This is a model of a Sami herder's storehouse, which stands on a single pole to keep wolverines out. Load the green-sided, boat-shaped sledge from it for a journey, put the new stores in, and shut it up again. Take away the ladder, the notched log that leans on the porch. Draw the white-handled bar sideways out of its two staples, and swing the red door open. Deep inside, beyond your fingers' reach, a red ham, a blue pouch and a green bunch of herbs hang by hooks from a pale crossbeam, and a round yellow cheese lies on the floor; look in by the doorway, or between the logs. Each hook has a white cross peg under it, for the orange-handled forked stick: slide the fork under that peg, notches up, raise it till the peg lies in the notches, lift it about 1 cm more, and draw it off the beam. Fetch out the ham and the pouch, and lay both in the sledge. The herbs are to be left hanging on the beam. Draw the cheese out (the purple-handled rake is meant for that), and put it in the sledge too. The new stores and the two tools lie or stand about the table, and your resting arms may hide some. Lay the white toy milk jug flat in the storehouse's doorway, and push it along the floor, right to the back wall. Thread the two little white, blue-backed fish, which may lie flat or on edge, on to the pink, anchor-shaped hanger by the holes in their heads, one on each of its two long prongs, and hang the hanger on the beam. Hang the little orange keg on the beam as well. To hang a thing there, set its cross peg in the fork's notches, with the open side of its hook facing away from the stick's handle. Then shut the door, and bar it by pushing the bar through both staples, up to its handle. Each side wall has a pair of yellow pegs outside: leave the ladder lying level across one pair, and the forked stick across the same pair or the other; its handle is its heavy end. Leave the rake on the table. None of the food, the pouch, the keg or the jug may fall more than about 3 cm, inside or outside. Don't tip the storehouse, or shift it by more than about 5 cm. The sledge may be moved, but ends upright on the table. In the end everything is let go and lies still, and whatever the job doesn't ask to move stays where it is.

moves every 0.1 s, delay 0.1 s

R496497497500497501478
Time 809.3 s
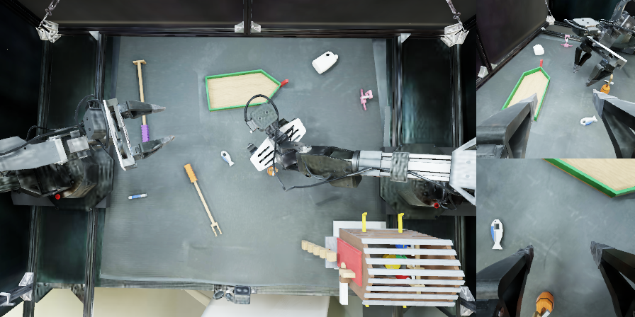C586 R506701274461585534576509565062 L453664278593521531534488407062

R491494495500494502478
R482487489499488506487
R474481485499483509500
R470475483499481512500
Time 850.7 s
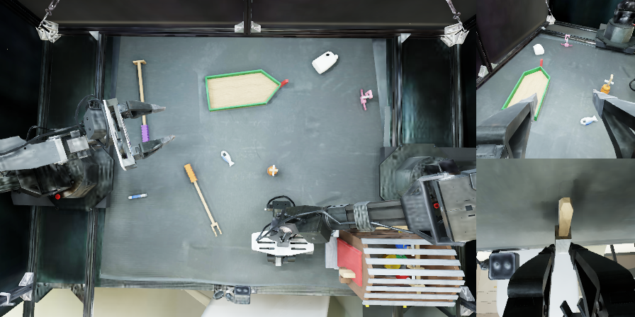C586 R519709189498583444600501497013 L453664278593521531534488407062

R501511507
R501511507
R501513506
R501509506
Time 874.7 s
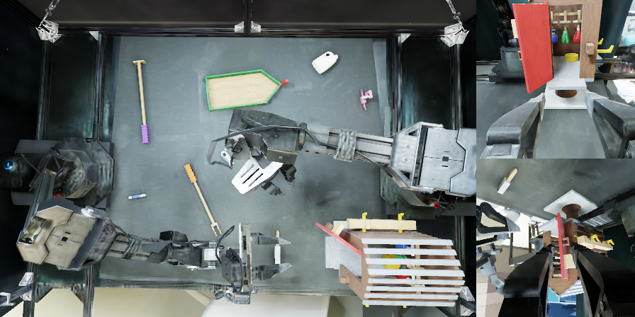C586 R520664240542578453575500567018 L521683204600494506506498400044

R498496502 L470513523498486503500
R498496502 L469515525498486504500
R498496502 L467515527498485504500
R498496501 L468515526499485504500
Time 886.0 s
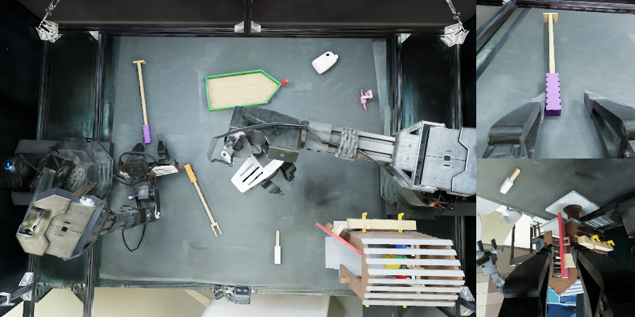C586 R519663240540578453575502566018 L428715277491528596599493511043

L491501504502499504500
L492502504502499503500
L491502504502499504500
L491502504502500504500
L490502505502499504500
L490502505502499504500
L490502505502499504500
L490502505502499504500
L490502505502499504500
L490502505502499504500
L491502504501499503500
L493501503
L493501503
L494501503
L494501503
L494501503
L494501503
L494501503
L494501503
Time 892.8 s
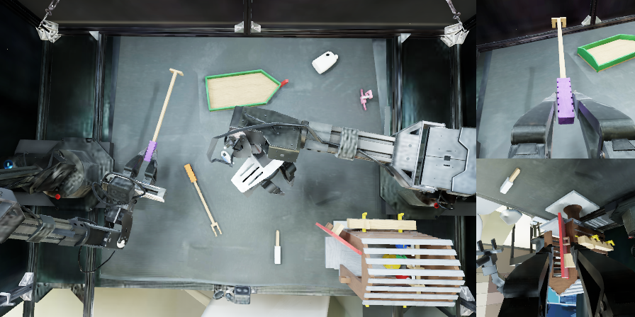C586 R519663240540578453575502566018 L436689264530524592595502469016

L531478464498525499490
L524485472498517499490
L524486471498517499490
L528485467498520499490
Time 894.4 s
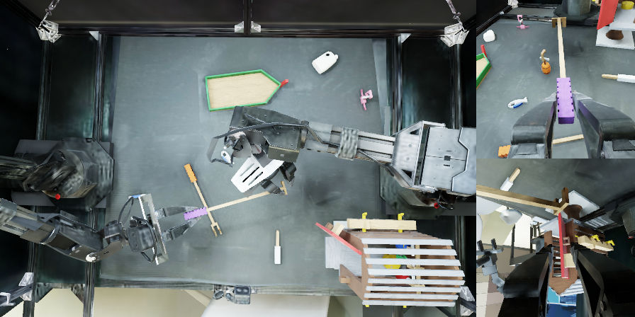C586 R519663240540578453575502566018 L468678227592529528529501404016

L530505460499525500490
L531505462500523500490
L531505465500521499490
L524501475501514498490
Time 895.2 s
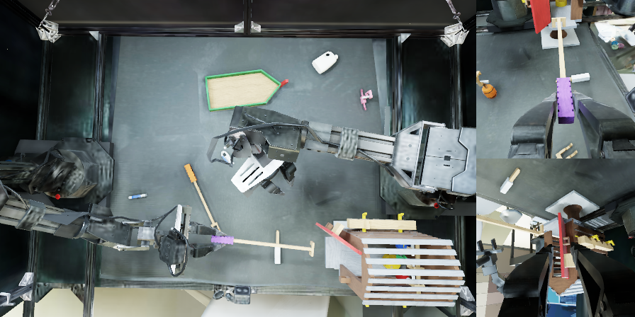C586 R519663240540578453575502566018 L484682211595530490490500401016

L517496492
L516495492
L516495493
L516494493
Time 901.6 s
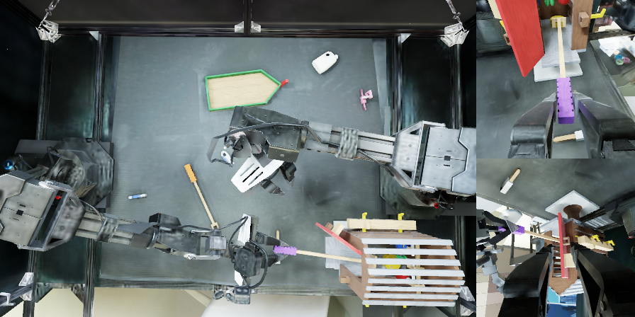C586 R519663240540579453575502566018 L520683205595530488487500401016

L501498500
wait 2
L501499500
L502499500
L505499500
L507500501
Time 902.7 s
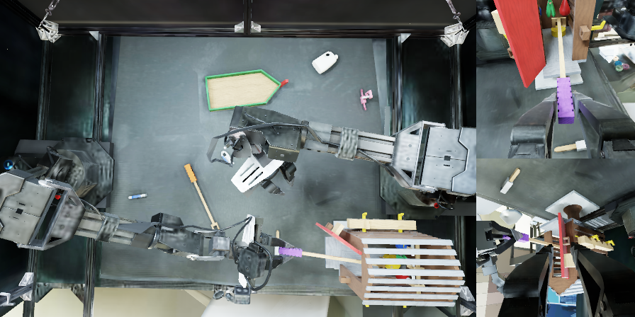C586 R519663240540579453575502566018 L523679205595528487487500401016

L501512500
L500513500
L501512500
L500512500
L500512500
L501513500
L500512500
L500513500
L501513500
L500514500501500503490
L500513500
L500513500
L500513500
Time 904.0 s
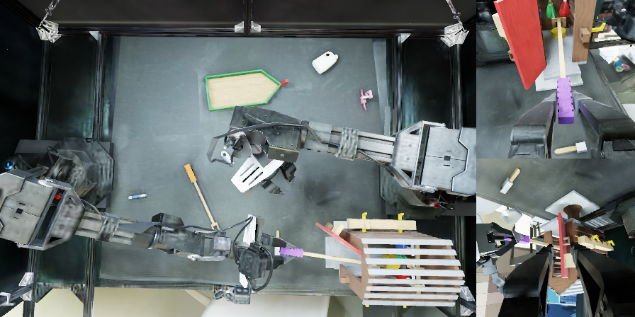C586 R519663240540579453575502566018 L523679205595528487487500401016

L500512500
L500513500
L500513500
L500512501
L500511500
L500507500
L500505500
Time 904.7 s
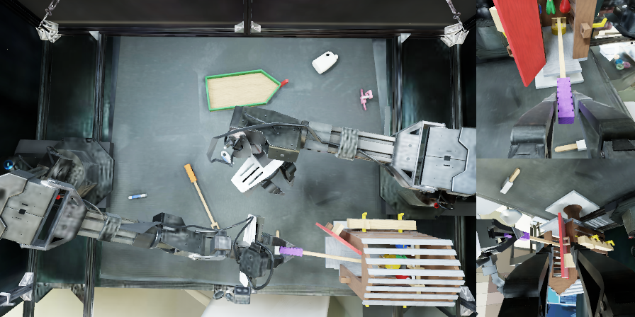C586 R519663240540579453575502566018 L523681206595529488487500401016

L500505500
L500503500
hold
hold
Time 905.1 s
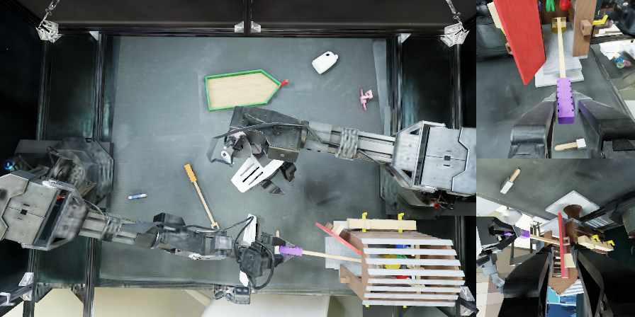C586 R519663240540579453575502566018 L523682206595529488487500401016

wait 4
L502500500
L503500500
L505500499
L507500499
L506500499
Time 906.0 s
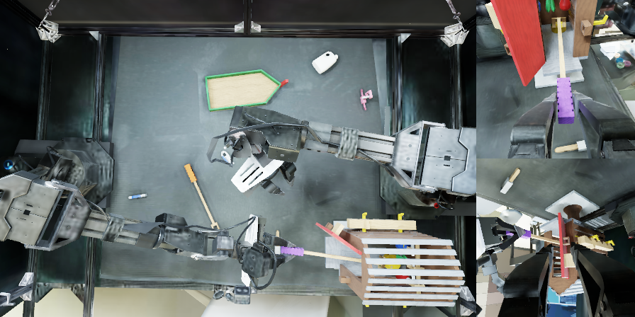C586 R519663240540579453575502566018 L524682205595530488487500401016

L506501499
L507500499
L506499499
L507500500
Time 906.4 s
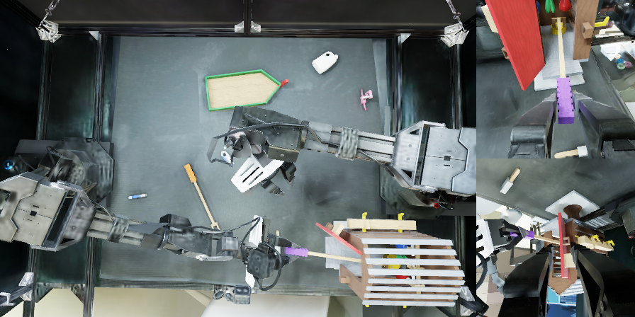C586 R519663240540579453575502566018 L527682205595530487487500401016

L507499498
L507498499
L507499498
L508499499
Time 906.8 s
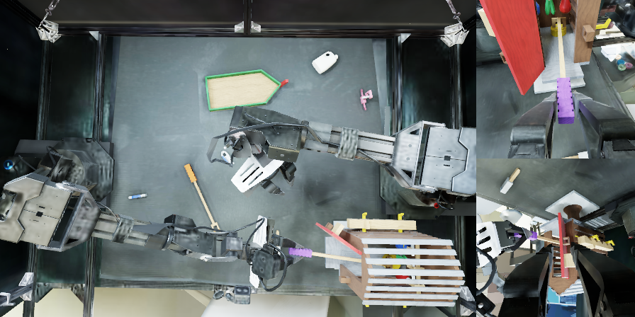C586 R519663240540579453575502566018 L529682205595530487487500401016

L506499500
L507499499
L507499499
L506499499
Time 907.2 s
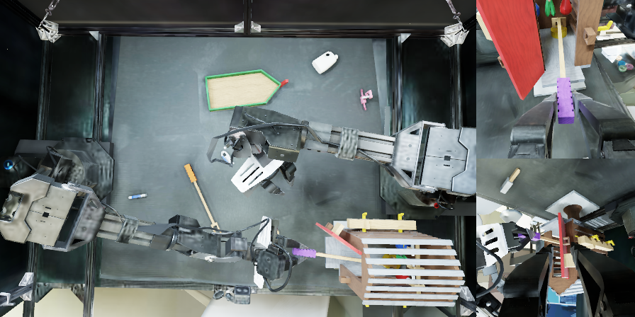C586 R519663240540579453575502566018 L532682204595530488487500401016

L507498499
L508498500
L507498500
L507498499
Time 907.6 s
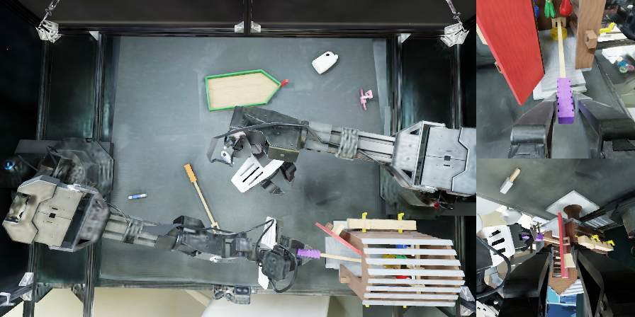C586 R519663240540579453575502566018 L534682204595530487487500401016

L507498499
L506497498
L507498498
L508498499
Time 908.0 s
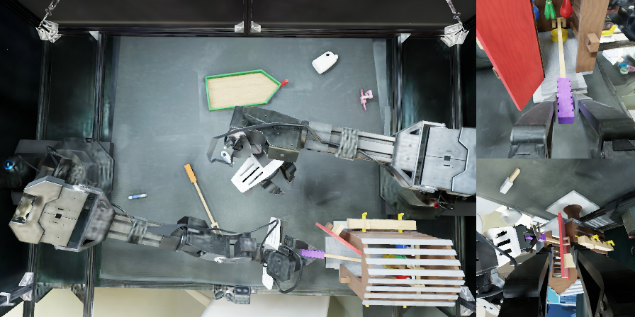C586 R519663240540579453575502566018 L536683204595530487487500401016

L507498500
L507497500
L507497499
L507497498
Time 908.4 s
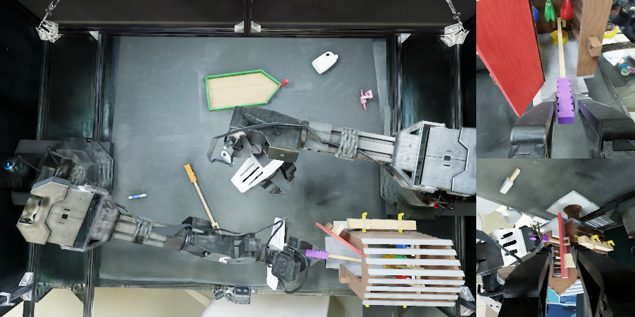C586 R519663240540579453575502566018 L539683203595530487487500401016

L504497499
L502497500
L501496500
L500497499
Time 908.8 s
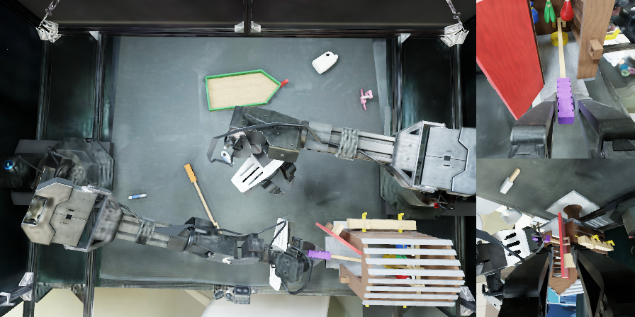C586 R519663240540579453575502566018 L540683203595530488487500401016

L500498499
L500498499
L500496499
L500496499
L500497499
L500496499
L500496499
L500497499
L500496499
L500496499
L500496499
L500496499
L500496499
L500496499
L500496499
L500497499
L500496499
L499497499
L500498499
hold
L499497499
L499500499
L500500499
L499504499
L500507500
L499509500
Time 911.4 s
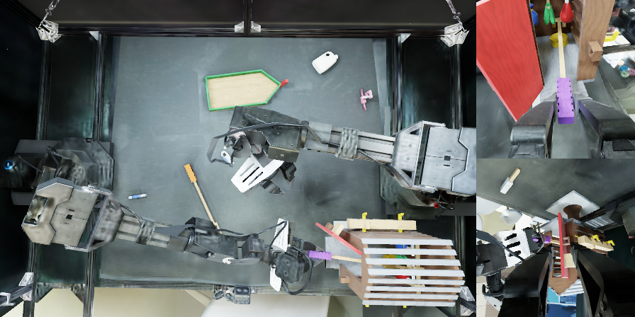C586 R519663240540579453575502566018 L540682203595529487487500401016

L499513501
L498514501
L498516501501499501490
L498514501
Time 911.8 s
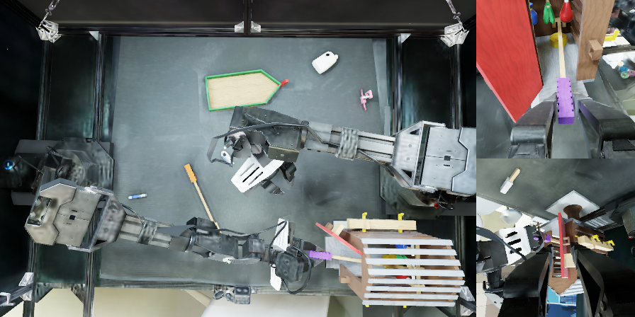C586 R519663240540579453575502566018 L541684203595528487487500401016

L497512501
L497509500
L497509499
L497509500
L497509500
L497509500
L497509499
L497509499
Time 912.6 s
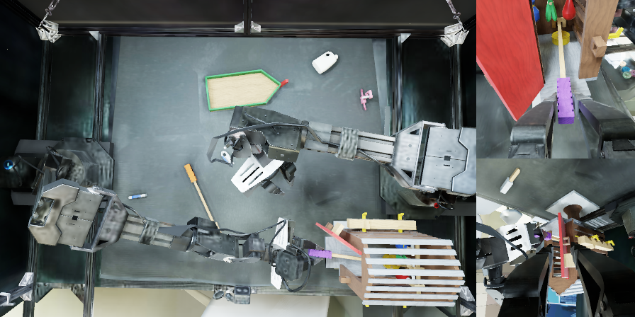C586 R519663240540579453575502566018 L541685203595528488488500401016

L497507500
L497506500
L498506499
L498506499
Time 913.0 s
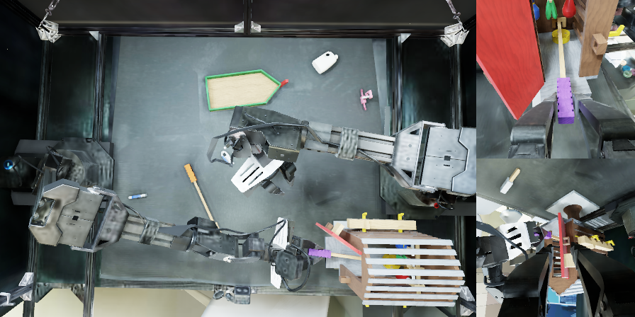C586 R519663240540579453575502566018 L541685204595529488488500401016

L498505499
L498504500
L498505500
L498505500
L498505500
L498505500
L498504500
L498504500
L499502500
L499502499
hold
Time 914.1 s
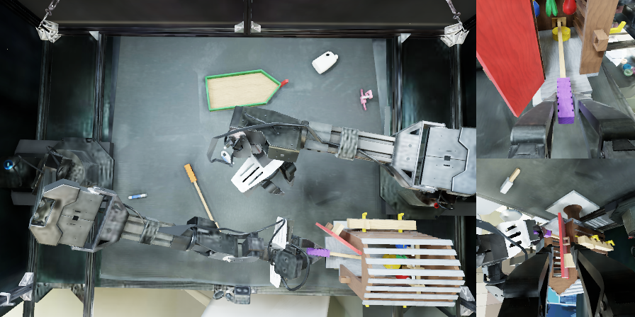C586 R519663240540579453575502566018 L540686204595529489488500401016

hold
L499499500
L498496500500500499490
L498492499
L498488499
L498487498498500498490
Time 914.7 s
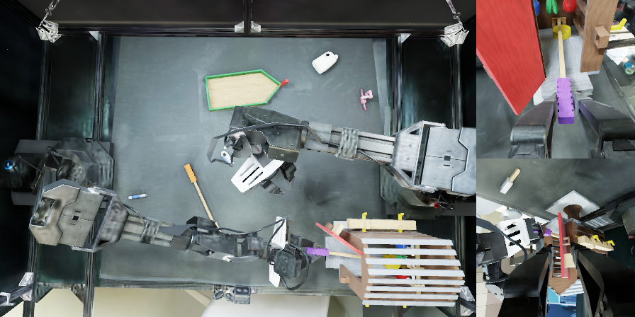C586 R519663240540579453575502566018 L540687204595530489488501401016

L496487498
L493487498
L493485498
L492485497
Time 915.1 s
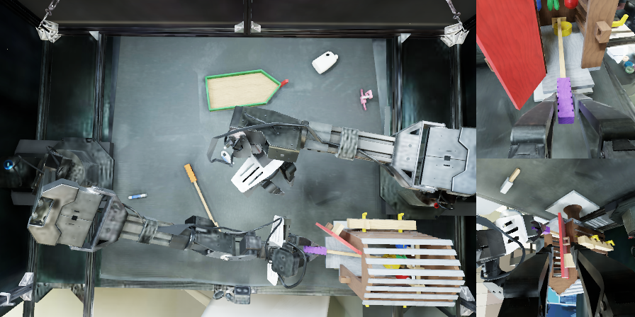C586 R519663240540579453575502566018 L539688205595530489488501401016

L492487497
L492486497
L492487497
L492487497499501499490
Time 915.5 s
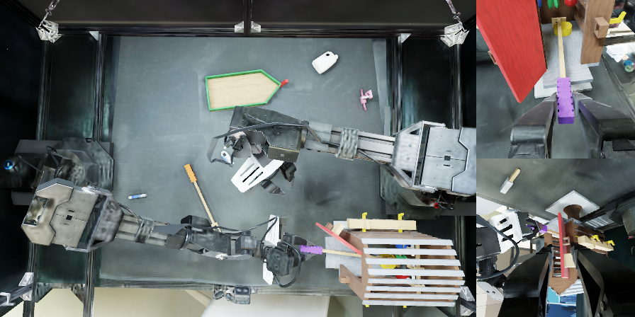C586 R519663240540579453575502566018 L536688205595530489489501401016

L492487497
L492487498
L491489498
L492489497
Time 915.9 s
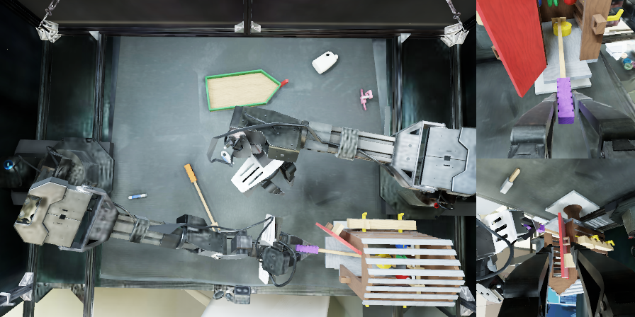C586 R519663240540579453575502566018 L534688205595530489488501401016

L491490497
L491490497
L491491497
L491490497
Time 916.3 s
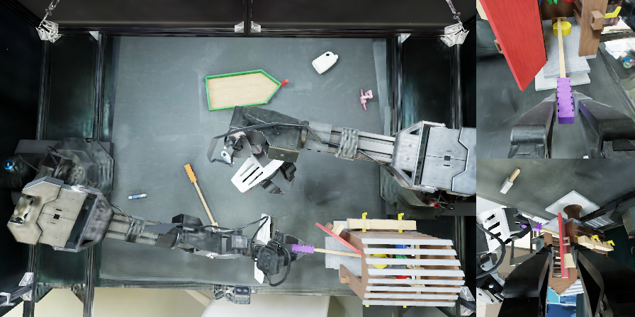C586 R519663240540579453575502566018 L531688206595530489488501401016

L491491498
L492491498
L492491498
L491491498
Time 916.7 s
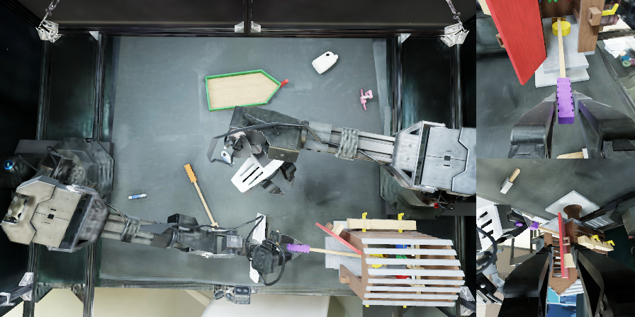C586 R519663240540579453575502566018 L528688206595530489488501401016

L491492498
L491492498
L491492498
L492491497
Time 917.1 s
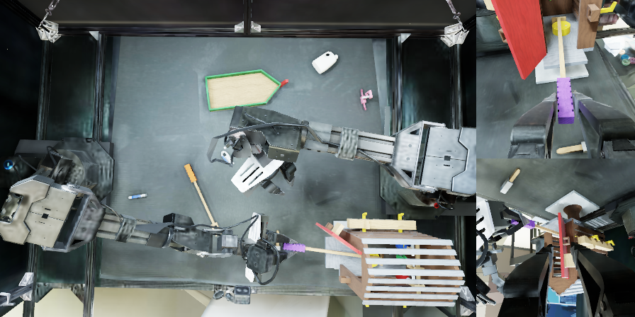C586 R519663240540579453575502566018 L526688206595530489488501401016

L491491497
L491491497
L491492497
L492492498
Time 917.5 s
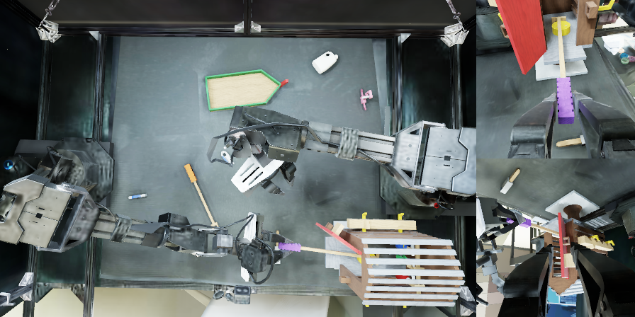C586 R519663240540579453575502566018 L523688206595530489488501401016

L491493498
L492492498
L491492498
L490492497
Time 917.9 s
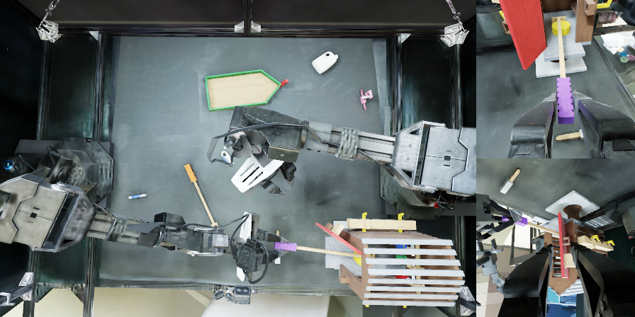C586 R519663240540579453575502566018 L521688207595530489488501401016

L491493498
L491492497
L491493499499500500490
L492492498
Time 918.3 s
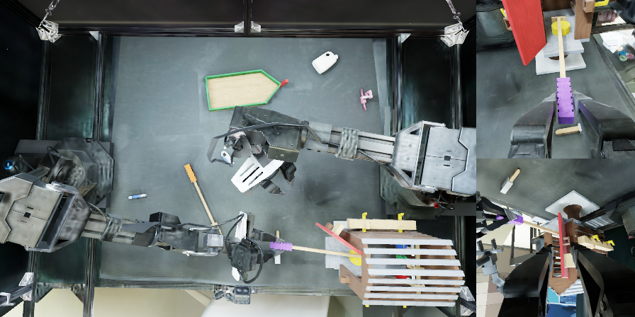C586 R519663240540579453575502566018 L518688207595530489488501401016

L494494498
L496495498
L498494498
L499494497
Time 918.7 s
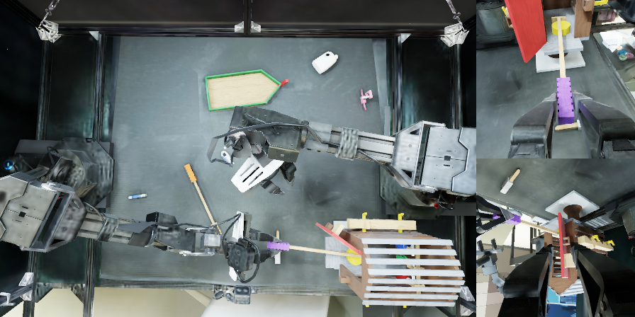C586 R519663240540579453575502566018 L517688207595530489489501401016

L499494497
L498496497
L498495497
L498495497
L498496497
L499495497
L499495498
L500495499
L500495500
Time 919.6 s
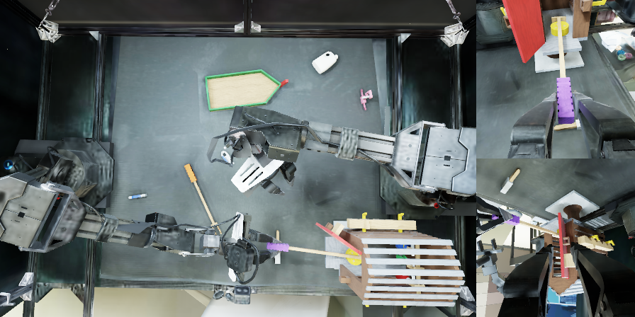C586 R519663240540579453575502566018 L516688206595530489488501401016

L500497501
L500496500
L500496500
L500496500
L500496500
L500497499
L500496499
L500496500
L500496500
L500496500
L500496500
L500496499
L500498500
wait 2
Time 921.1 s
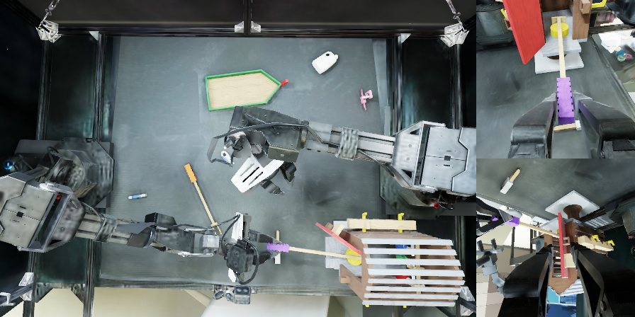C586 R519663240540579453575502566018 L516687206595530489488501401016

L499499500
L497498500
L495499499
L493500498
L494500499500499500490
L494498498
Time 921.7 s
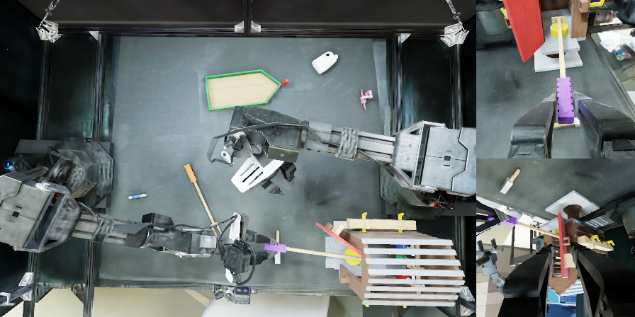C586 R519663240540579453575502566018 L514687206595530489488500401016

L493499499500498500490
L494499499
L494500499
L493500499501499499490
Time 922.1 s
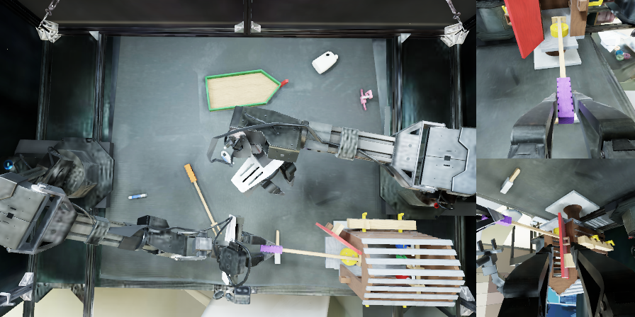C586 R519663240540579453575502566018 L512687205595530490490499401016

L494500499
L493500499
L493500499501499500490
L494500499
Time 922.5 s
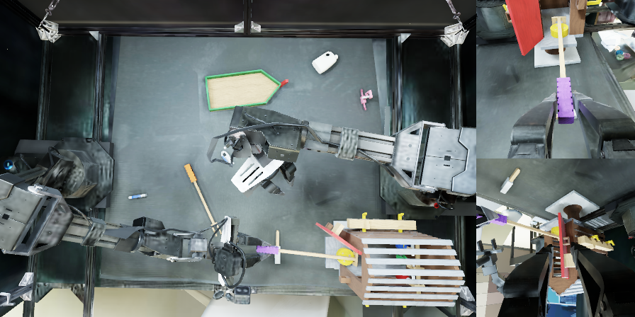C586 R519663240540579453575502566018 L510687205595530491491500400016

L494500499501499500490
L493501500
L493501499500498500490
L493500499
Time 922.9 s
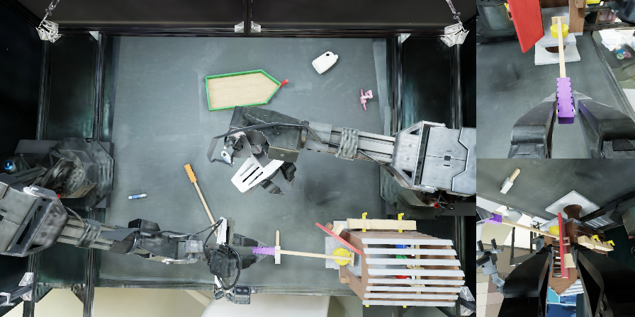C586 R519663240540579453575502566018 L507687204595530492492500400016

L493501499
L494500500
L494500500501499500490
L493501499
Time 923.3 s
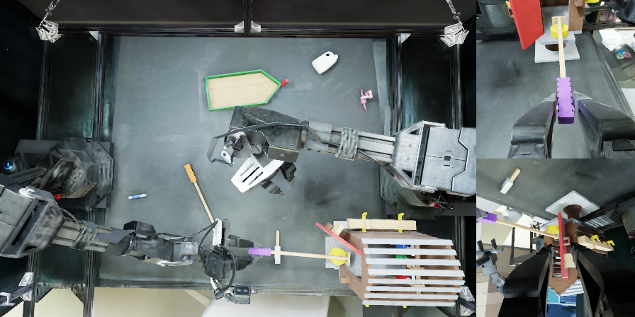C586 R519663240540579453575502566018 L505687204595530493493499400016

L494502500501498500490
L496502500
L498502500
L500502501
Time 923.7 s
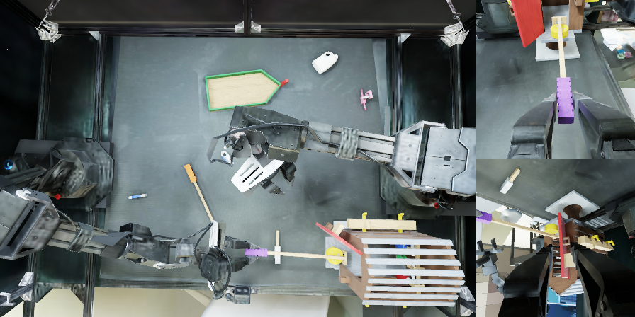C586 R519663240540579453575502566018 L503687203595530495495499400016

L501501502
L501501502
hold
L500502502
L500502502
L501502501
L501501501
L501502502
L501501501
L501501501
hold
L501501501
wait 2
R500500500500500500534 L501498500
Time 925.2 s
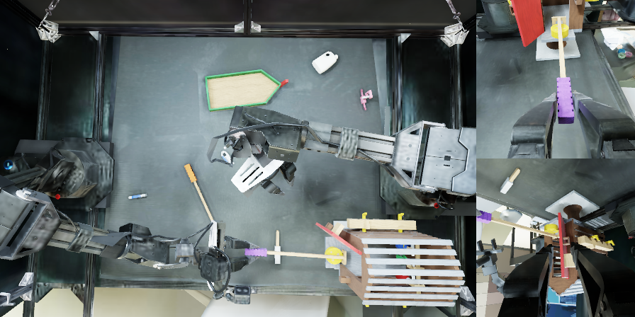C586 R519663240540579453575502566018 L503687203595530495495500400016

R500499500500500500534 L502496501
R500500500500500500521 L504491501
L507484500
L508479500
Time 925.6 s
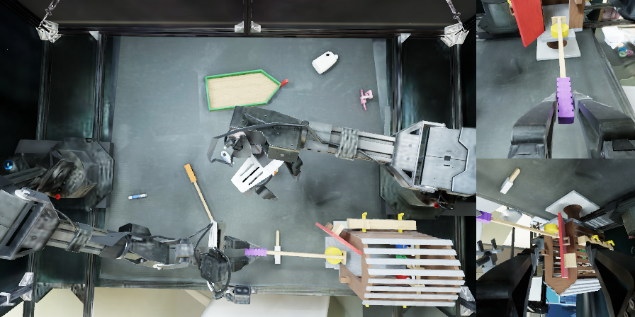C586 R519663240540579453575502566051 L503686203595530495495501400016

L509478501
L507484502
L506488502
R500500495501497501500 L499493502
